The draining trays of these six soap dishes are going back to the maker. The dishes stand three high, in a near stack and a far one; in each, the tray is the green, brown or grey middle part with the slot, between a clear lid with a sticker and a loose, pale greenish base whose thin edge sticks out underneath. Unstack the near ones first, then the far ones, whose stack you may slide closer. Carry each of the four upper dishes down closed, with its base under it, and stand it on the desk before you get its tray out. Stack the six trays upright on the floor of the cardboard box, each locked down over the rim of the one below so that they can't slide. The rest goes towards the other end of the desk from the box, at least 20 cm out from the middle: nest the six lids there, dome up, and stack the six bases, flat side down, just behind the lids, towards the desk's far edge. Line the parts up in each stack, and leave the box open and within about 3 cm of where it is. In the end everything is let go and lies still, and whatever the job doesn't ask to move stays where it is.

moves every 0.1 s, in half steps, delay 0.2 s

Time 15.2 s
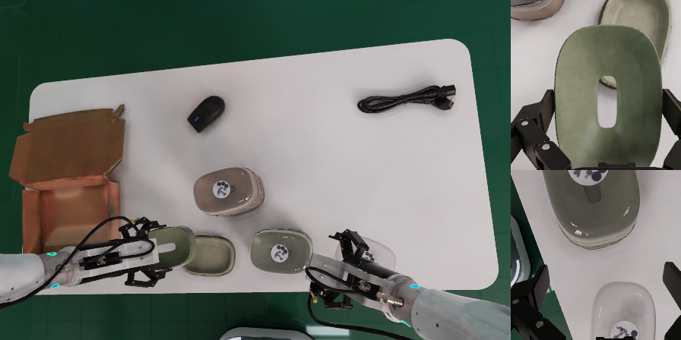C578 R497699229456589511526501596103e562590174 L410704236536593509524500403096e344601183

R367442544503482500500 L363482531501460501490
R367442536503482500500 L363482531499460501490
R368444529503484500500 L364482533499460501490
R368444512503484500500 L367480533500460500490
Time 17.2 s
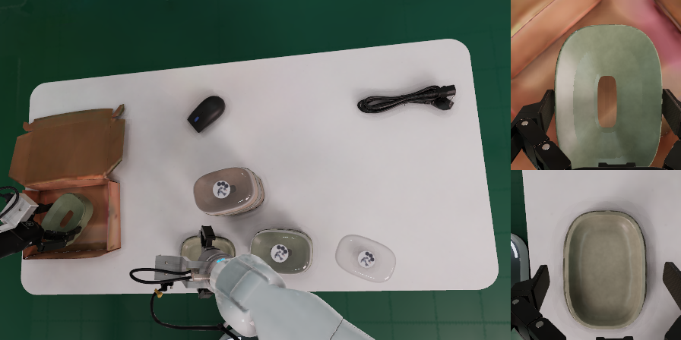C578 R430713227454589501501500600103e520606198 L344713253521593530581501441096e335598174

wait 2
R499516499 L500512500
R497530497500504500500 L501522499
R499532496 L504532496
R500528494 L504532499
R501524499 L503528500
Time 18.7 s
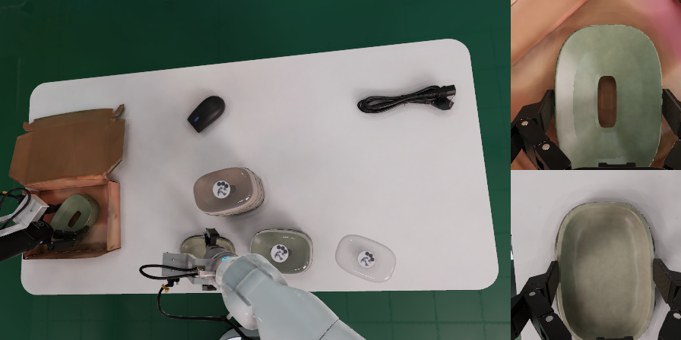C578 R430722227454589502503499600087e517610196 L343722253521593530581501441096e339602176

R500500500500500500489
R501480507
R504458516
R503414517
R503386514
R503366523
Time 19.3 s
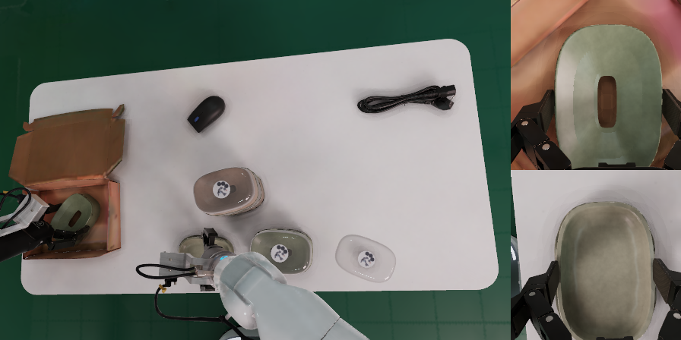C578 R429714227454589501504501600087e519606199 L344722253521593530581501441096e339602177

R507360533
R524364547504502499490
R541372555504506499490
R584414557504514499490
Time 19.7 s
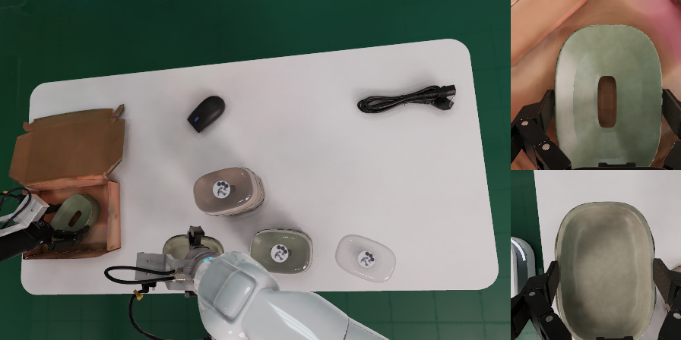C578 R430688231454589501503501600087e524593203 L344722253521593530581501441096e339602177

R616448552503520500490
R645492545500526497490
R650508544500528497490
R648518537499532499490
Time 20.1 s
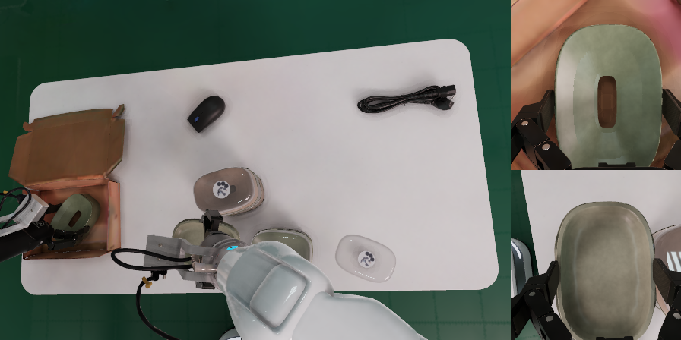C578 R448676240454589507515500599087e536585201 L344722253521593530581501441096e339602177

R645520534500536500490
R643522531500538500490
R640522528499538499490
R636520527499542499490
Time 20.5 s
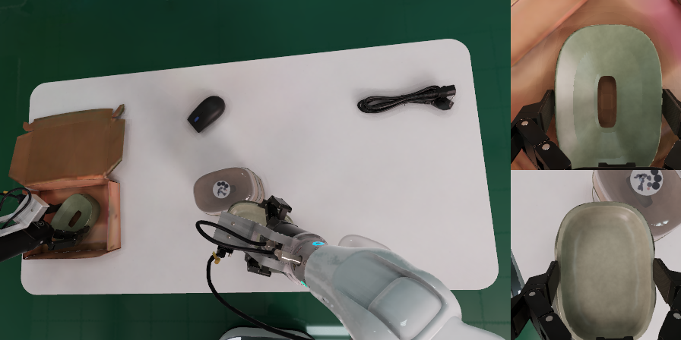C578 R475679248457589517537499593087e551585190 L344722253521593530581501441096e339602177

R633520529499546499490
R630520529500546497490
R626520531500546500490
R620526542500546500490
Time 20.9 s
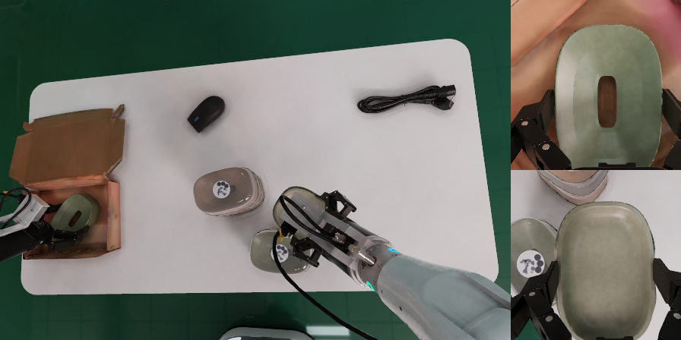C578 R500683254464589529563500578087e560585179 L344722253521593530581501441096e339602177

R620536553499548499490
R593568552500538497490
R568598543500528500490
R528624514497514500490
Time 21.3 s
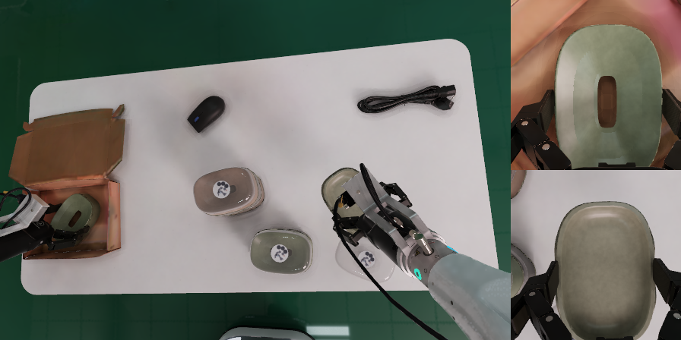C578 R523690266476589540584499554087e562587175 L344722253521593530581501441096e339602177

R504632499
R492606500e456566515
R494578506e456552518
R490540504
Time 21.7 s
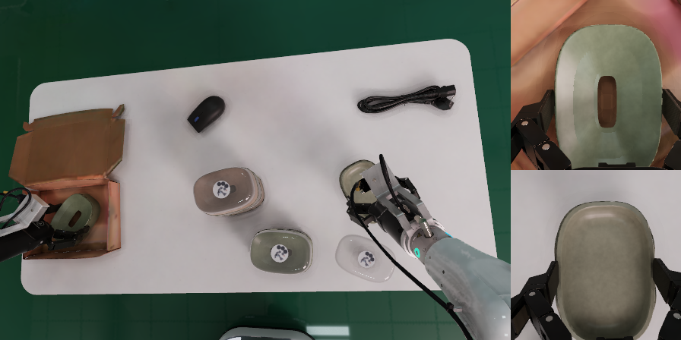C578 R528712269479589541587498549087e556597177 L344722253521593530581501441096e339602177

R487516498
R491500503
hold
hold
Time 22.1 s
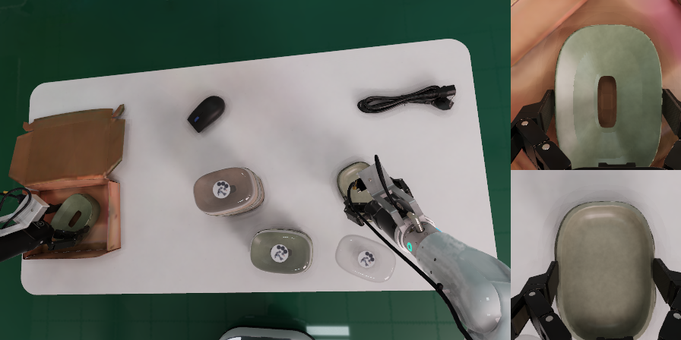C578 R527717269478589540587500549087e552602179 L344722253521593530581501441096e339602177

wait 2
R499508499 L500500500500502500514
R499518499 L499500499500502500508
R497524497 L500488500499500499506
R496524499 L500476503
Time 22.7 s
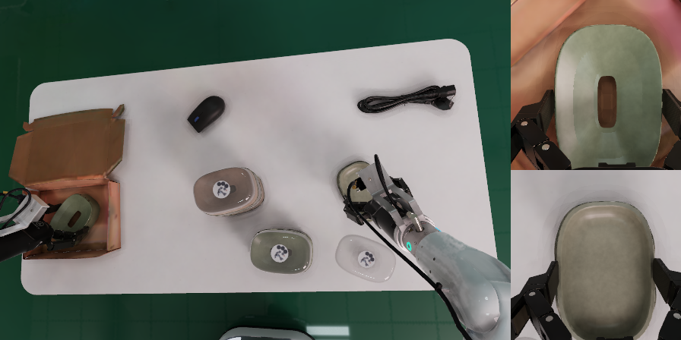C578 R527718270478589540587499549087e551602179 L343722252521593530580501441101e339602177

R497516500500500503517 L496468504
R499508501500500503517 L494466503
R503484503500502500514 L497462500501500501500
R501464504 L497460500
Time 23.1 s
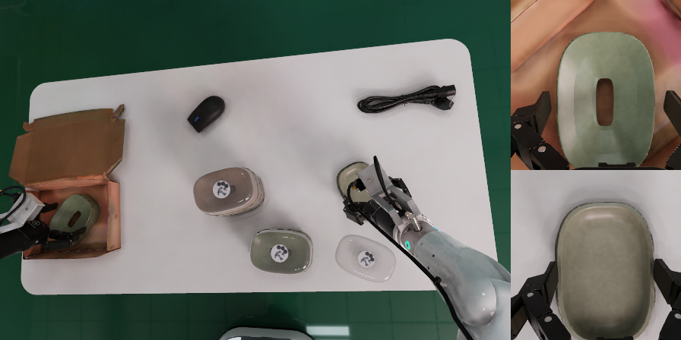C578 R528721270478589541587500549099e550603180 L344717253522593529581499441103e337600176

R496420504501492499500 L494478494
R493392496501488499500 L493492493
R459392470501468499500 L497500497
R433412440500450497500 L497502497
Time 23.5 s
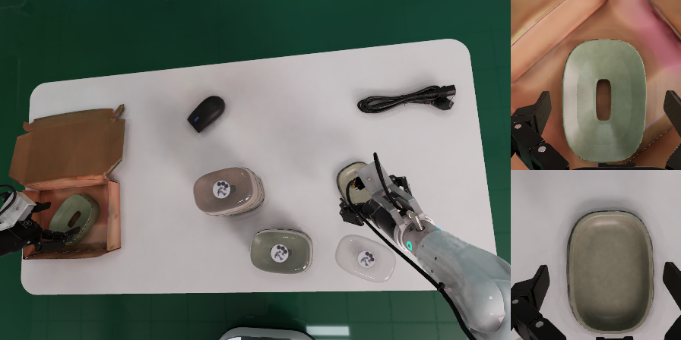C578 R524709269475589539586501552103e554598179 L344711253522593530581500441103e334597173

R407446417500440500500 L497502497
R396468414501434499500
R390482409500434500500
R382482411499432501500
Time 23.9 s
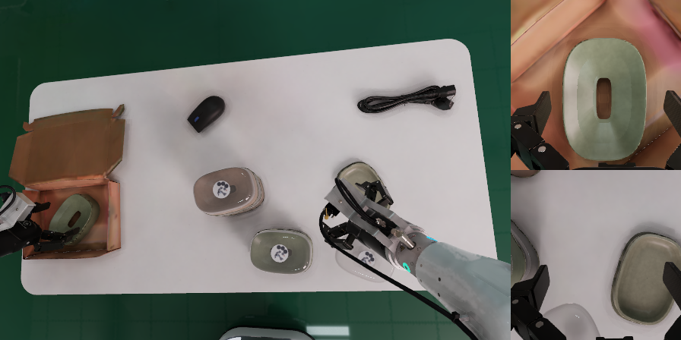C578 R507697254463589527557499582103e558592179 L344712253522593530581500441103e334597173

R385486414499434501500
R383488416500434500500
R413502440500452500500
R439514464500468500500
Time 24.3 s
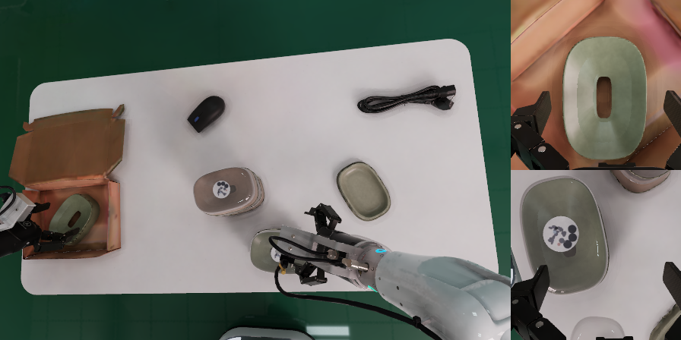C578 R485694236455589507514500599103e554592183 L344712253521593530581500441103e334597173

R473514484500484500500
R490506493500494500500
hold
R501500496
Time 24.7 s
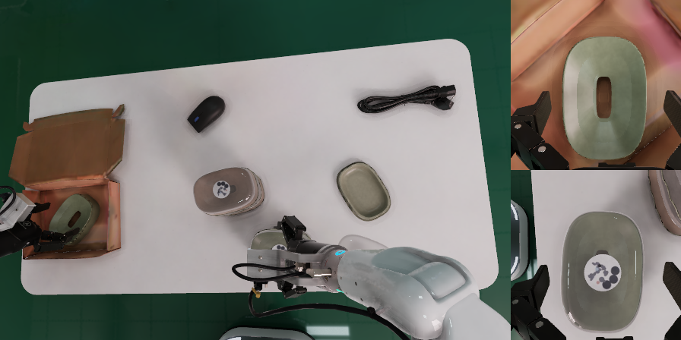C578 R477696232454589501500499600103e549594188 L344712253522593530581500441103e334597173

hold
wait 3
R500516494500508500500
R500530492500516500500
R501540490499510501500
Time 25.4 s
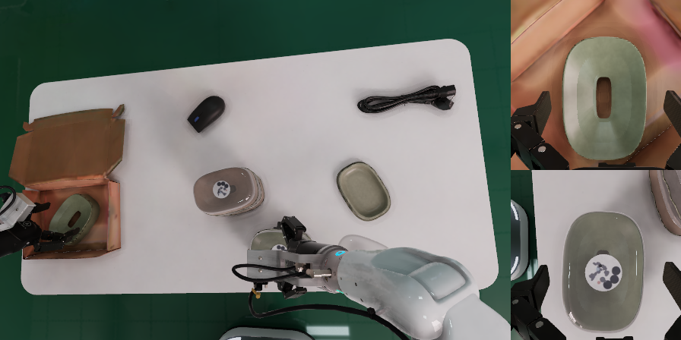C578 R477697232454589502502499600103e550595187 L344712253522593530581500441103e334597173

R503544494
R500536500
R494526500
R496522501
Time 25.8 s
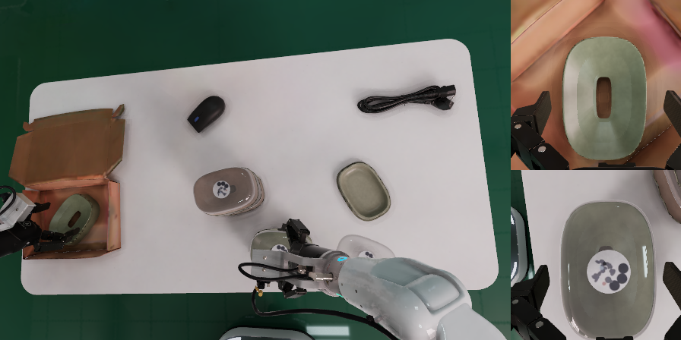C578 R478704231454589503507500600103e550598184 L344712253522593530581500441103e334597173

R496522501
R497522500
R497524500
R497524500
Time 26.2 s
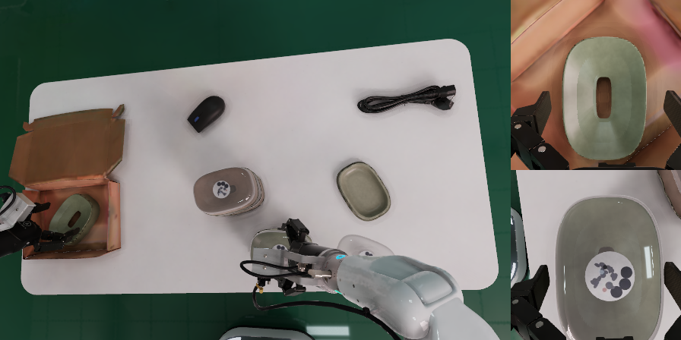C578 R478708231454589503507500600103e548600184 L344712253522593530581500441103e334597173

R497522500
R497518500
R499516501
R497512503
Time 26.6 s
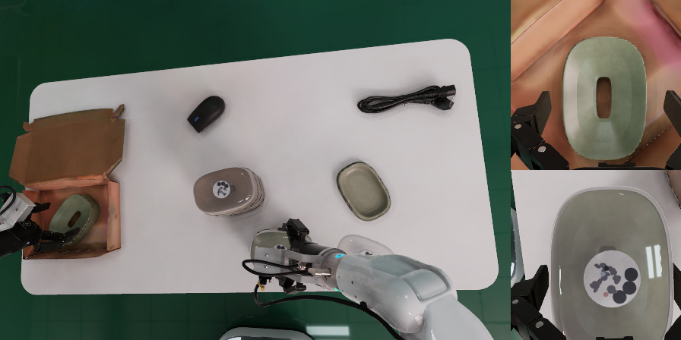C578 R478712231454589503507500600103e547602184 L344712253522593530581500441103e334597173

R497508503
R497504500500500500484
R497502500500500500484
R499500501500500500488
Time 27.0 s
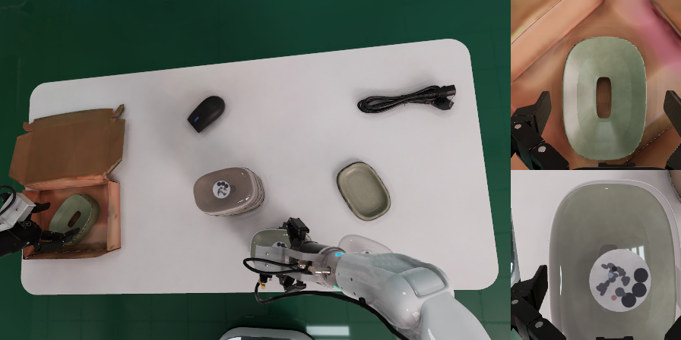C578 R478714232454589503507500600100e546603185 L344712253522593530581500441103e334597173

R499500501500500500488
R499500501500500500488
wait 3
R500486503
R503472506
R486462506
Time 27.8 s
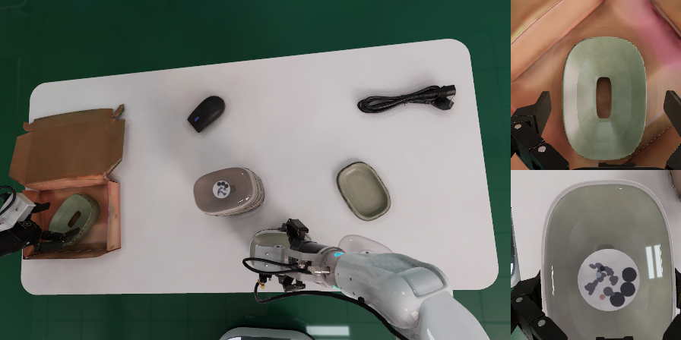C578 R477714232454589503507500600099e546602185 L344712253522593530581500441103e334597173

R470460501
R429470494503494500490
R402480492503494500490
R370484488501492501490
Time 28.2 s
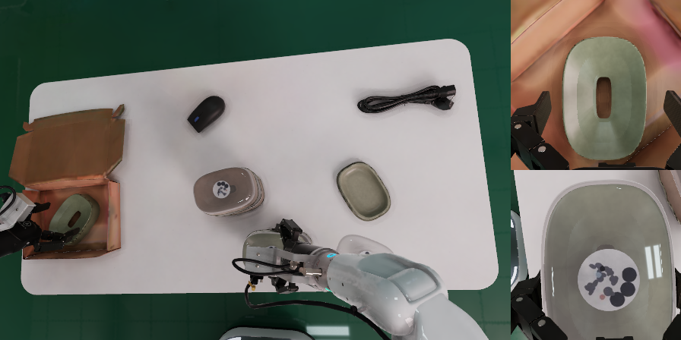C578 R472708231455589503508501600099e545601187 L344712253522593530581500441103e334597173

R362488488503492503490
R357498483503490503490
R359506479503492503490
R383534481501492501490
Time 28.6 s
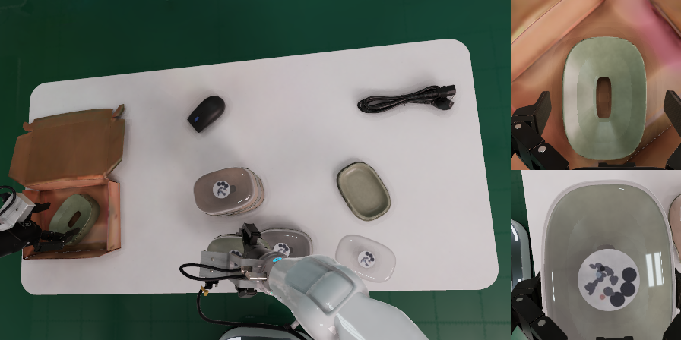C578 R448707228455589502505500600099e534604193 L344712253522593530581500441103e334597173

R405560481500492503490
R449566491
R473552498
R489526503
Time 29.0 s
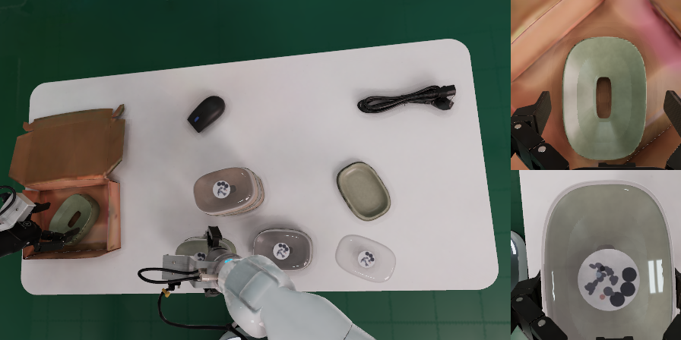C578 R431717227455589501501500600099e521609196 L344712253522593530581500441103e334597173

R492506497
R490496499
R494498500
R496498501
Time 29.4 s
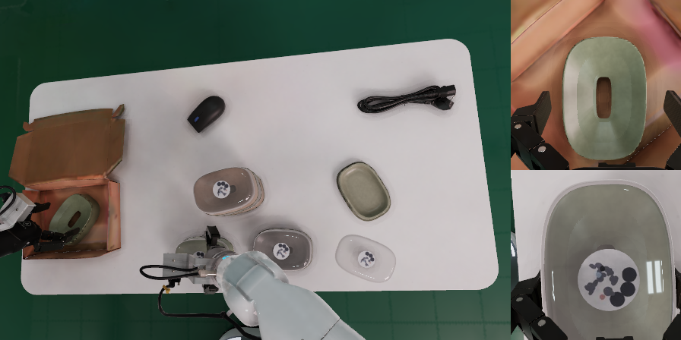C578 R430721227455589500501500600099e517611196 L344712253522593530581500441103e334597173

hold
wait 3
R500508497
R500518494
R501524496
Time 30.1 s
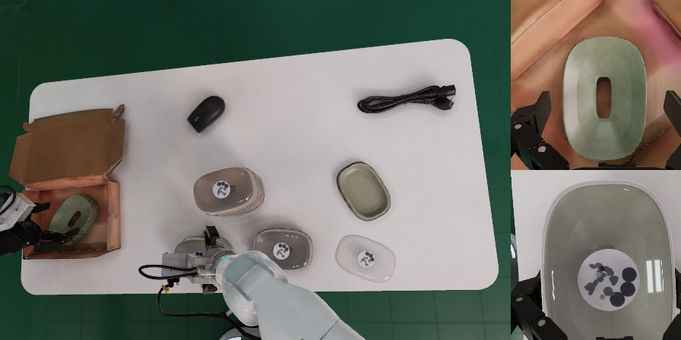C578 R430721227454589500501500600099e516612195 L344712253522593530581500441103e334597173

R501524499
R499514501500500500514
R497504503500500500505
R499490504
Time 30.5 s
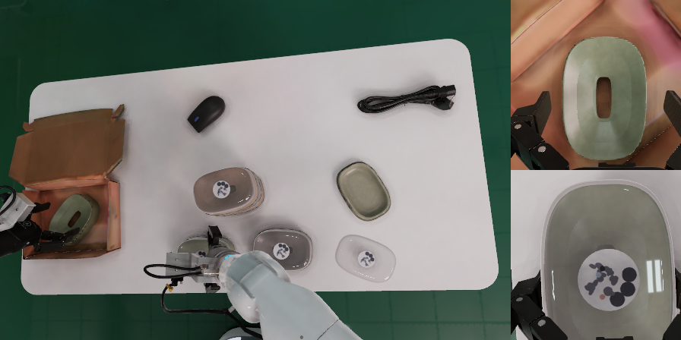C578 R430725227454589500501500600100e516613195 L344712253522593530581500441103e334597173

R500480506
R500466506
R503460506e521472516
R504464504e520472514
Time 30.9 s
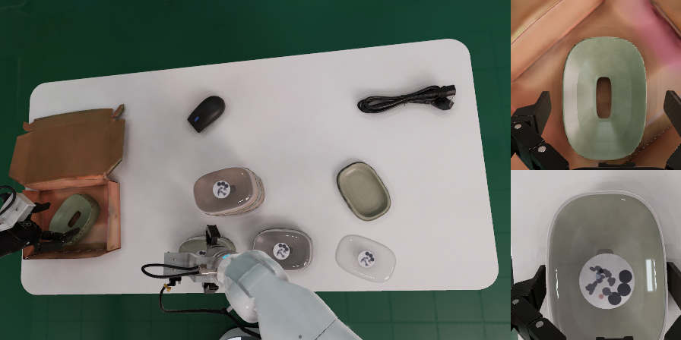C578 R429722227454589500501501600103e516612196 L344712253522593530581500441103e334597173

R506470506
R506482503503500500477
R507496501501500499477
R508502503501500499483
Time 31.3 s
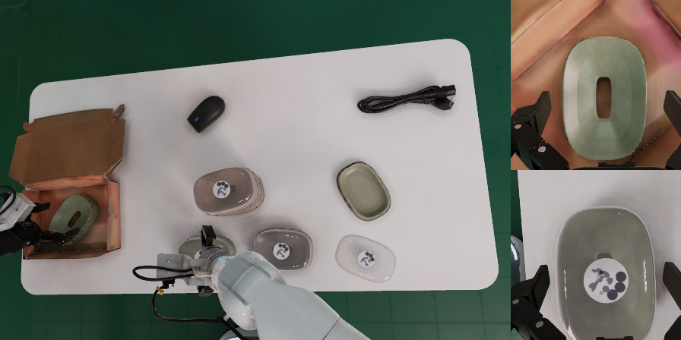C578 R429716227454589501501500600097e518609197 L344712253522593530581500441103e334597173

R506500506501500499489
R506482509501500499489
R506464511499500499489 L499500501
R531444512500502500490 L506482500
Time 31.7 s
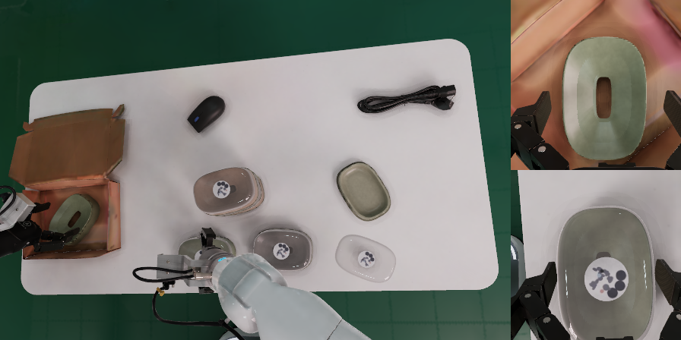C578 R429715227454589501501500600091e520607198 L344712253522593530581500441103e334597173

R559432512501506499490 L516466499500504500500
R607444524503512497490e593452487 L551462486501518501500
R634456539503516497490 L584468474500528503500
R652468544500518497490 L611488461499536501500
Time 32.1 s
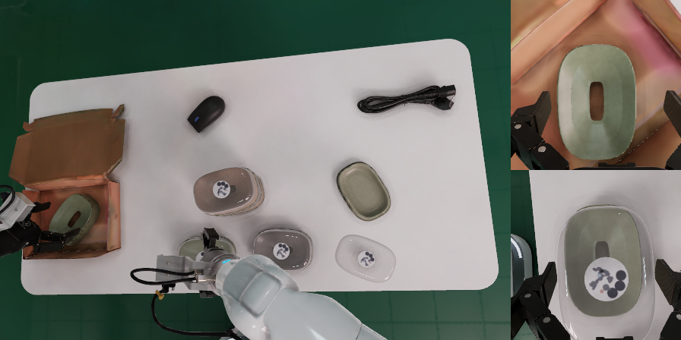C578 R437703228453588502504500600091e529601197 L349707252523593529578500438103e333596172

R652470538500518497490 L615500460499538501500
R654474528500520497490 L623506460500538500500
R653474518500520497490 L629506463500538500500
R651474503500520497490 L628508461500538500500
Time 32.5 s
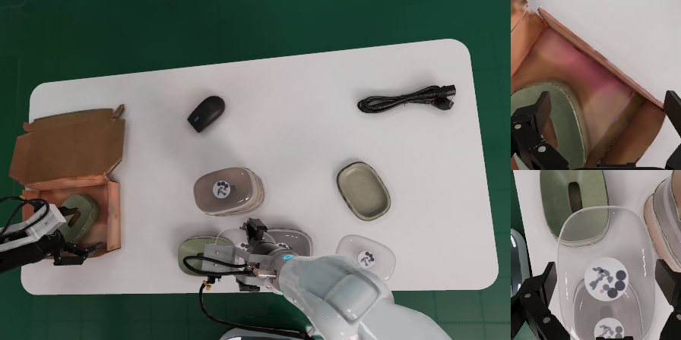C578 R464697235454588507515500599091e547594189 L373705245529593522560500420103e333596172

R651474491500520497490 L630506464501540499500
R650478479499518499490 L630504467501540499500
R650482473499518499490 L630504467500540500500
R633516478497518497490 L635502471500540500500
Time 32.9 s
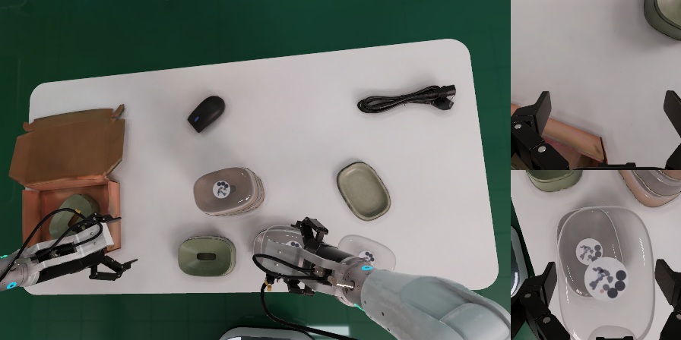C578 R491691234455588513525499597091e560588177 L397707237534593514537500407103e339600178

R615548483497518497490 L637502474501540499500
R568588486496512499490 L633504470501538499500
R537614489497506500490 L623510463501536499500
R506598494 L591516475501526499500
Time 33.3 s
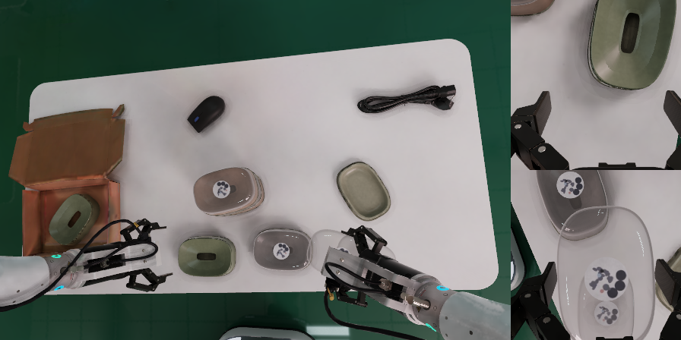C578 R513698233457589518535498594091e566588168 L422708231536593504511500401103e350604187

R497574500 L558522488499516499500
R493536507 L524516499
R490512501 L511506500
R493500499 L503500503
